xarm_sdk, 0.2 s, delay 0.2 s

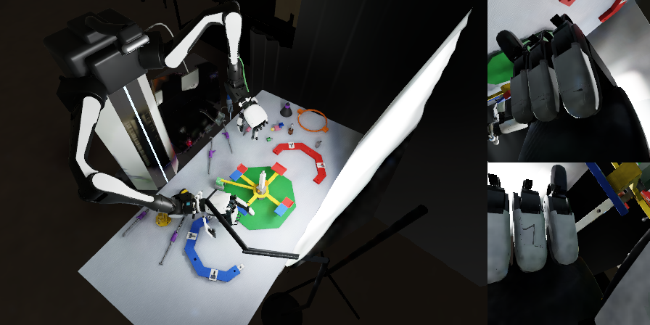R 543 -37 76, 36 62 -70, -54 -48 -69, 95, tips 35 127 69, 35 6 77, 23 74 8, 39 72 -5, 53 72 -17. L 287 302 61, -3 -58 -81, 100 3 -6, 52, tips 28 -111 74, 30 -33 77, 20 -74 9, 32 -73 -5, 47 -73 -20. Camera 792 -290 1024, -36 40 -84, 74 67 0
right.set_servo_cartesian([542.5, -36.8, 76.0, -135.3, 9.3, -39.2])
right.set_gripper_position(850)
right.move_thumb(35.1, 127.1, 69.2)
right.move_index(35.3, 5.8, 77.2)
right.move_middle(23.3, 73.7, 8.1)
right.move_ring(38.7, 71.9, -4.9)
right.move_little(52.6, 72.3, -16.9)
left.set_servo_cartesian([287.4, 301.9, 61.2, -175.9, 35.6, 94.2])
left.set_gripper_position(468)
left.move_thumb(28.4, -111.1, 73.6)
left.move_index(29.9, -33.4, 77.1)
left.move_middle(19.5, -73.8, 8.9)
left.move_ring(32.1, -72.9, -4.7)
left.move_little(47.3, -72.7, -19.9)

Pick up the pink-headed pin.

right.set_servo_cartesian([542.6, -36.6, 76.2, -135.3, 9.3, -39.3])
left.set_servo_cartesian([257.4, 333.6, 41.8, -176.3, 35.6, 95.7])
left.set_gripper_position(553)
left.move_thumb(28.3, -111.9, 73.7)
left.move_index(29.8, -32.5, 77.3)
